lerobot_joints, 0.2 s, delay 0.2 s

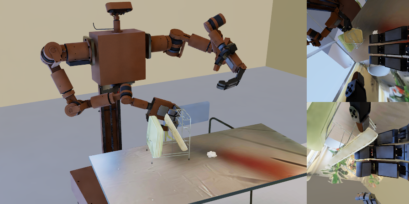R joints 115 -107 -142 -78 -135 -46 58, 364 157 124, 93 -30 -21, -36 -82 -45, 0, tips -140 -61 121, -118 -78 112, -71 -82 96, -51 -106 83. L joints -156 -50 -68 110 -36 -117 90, 558 316 467, -15 -94 -31, -5 32 -95, 53, tips -135 58 130, -147 119 129, -122 145 128, -96 168 116. Camera 1903 -788 939, -83 45 -34, 48 88 0
{"right_j1.pos": 114.8, "right_j2.pos": -106.7, "right_j3.pos": -142.5, "right_j4.pos": -78.0, "right_j5.pos": -135.0, "right_j6.pos": -45.8, "right_j7.pos": 58.4, "right_grip.pos": 0, "right_thumb_x.pos": -139.9, "right_thumb_y.pos": -60.7, "right_thumb_z.pos": 120.8, "right_index_x.pos": -117.5, "right_index_y.pos": -78.4, "right_index_z.pos": 111.8, "right_middle_x.pos": -70.8, "right_middle_y.pos": -81.5, "right_middle_z.pos": 95.7, "right_ring_x.pos": -50.9, "right_ring_y.pos": -106.3, "right_ring_z.pos": 83.1, "left_j1.pos": -156.0, "left_j2.pos": -49.7, "left_j3.pos": -68.0, "left_j4.pos": 110.2, "left_j5.pos": -35.5, "left_j6.pos": -116.7, "left_j7.pos": 90.0, "left_grip.pos": 44, "left_thumb_x.pos": -134.9, "left_thumb_y.pos": 57.9, "left_thumb_z.pos": 129.9, "left_index_x.pos": -147.4, "left_index_y.pos": 119.1, "left_index_z.pos": 128.5, "left_middle_x.pos": -122.1, "left_middle_y.pos": 145.4, "left_middle_z.pos": 127.8, "left_ring_x.pos": -95.7, "left_ring_y.pos": 168.4, "left_ring_z.pos": 116.4}

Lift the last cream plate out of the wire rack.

{"right_j1.pos": 121.1, "right_j2.pos": -107.3, "right_j3.pos": -141.6, "right_j4.pos": -85.4, "right_j5.pos": -135.6, "right_j6.pos": -57.4, "right_j7.pos": 71.9, "right_grip.pos": 0, "right_thumb_x.pos": -140.0, "right_thumb_y.pos": -60.8, "right_thumb_z.pos": 120.7, "right_index_x.pos": -117.6, "right_index_y.pos": -78.5, "right_index_z.pos": 111.9, "right_middle_x.pos": -70.8, "right_middle_y.pos": -81.5, "right_middle_z.pos": 95.4, "right_ring_x.pos": -51.0, "right_ring_y.pos": -106.3, "right_ring_z.pos": 82.5, "left_j1.pos": -154.4, "left_j2.pos": -50.7, "left_j3.pos": -70.1, "left_j4.pos": 111.5, "left_j5.pos": -33.9, "left_j6.pos": -117.8, "left_j7.pos": 91.0, "left_grip.pos": 43, "left_thumb_x.pos": -135.7, "left_thumb_y.pos": 57.3, "left_thumb_z.pos": 130.1, "left_index_x.pos": -147.5, "left_index_y.pos": 119.2, "left_index_z.pos": 128.5, "left_middle_x.pos": -122.2, "left_middle_y.pos": 145.5, "left_middle_z.pos": 127.8, "left_ring_x.pos": -95.6, "left_ring_y.pos": 168.3, "left_ring_z.pos": 116.4}
